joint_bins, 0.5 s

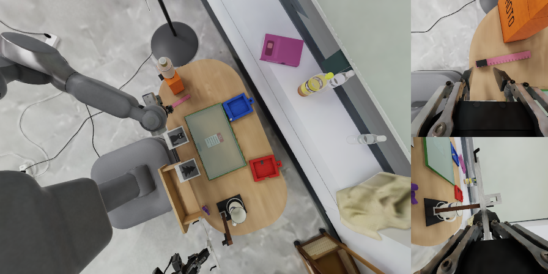R joints -80 22 -36 85 -28 -12 80, 269 -344 225, 94 34 -2, 3 0 100, 14. L joints 50 -46 24 -100 -110 -46 -88, 284 322 63, 2 37 -93, 100 -2 1, 46. Camera 411 54 841, 2 6 -100, 93 -37 0

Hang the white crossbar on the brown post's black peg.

121 131 149 125 120 135 119 0 128 128 128 128 128 128 128 133
